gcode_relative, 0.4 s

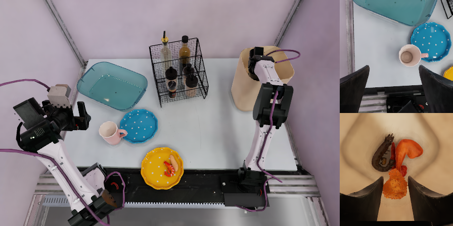R 447 -399 76, 24 -31 -92, -63 -77 9, 42. L 186 354 290, 81 -7 -58, -8 -100 1, 86. Camera -198 -23 943, 52 4 -86, 1 -100 -4

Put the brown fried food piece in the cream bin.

T1 G91 G1 X-2.1 Y1.7 Z-10.7 A0.8 B1.4 C-0.2 S0.0
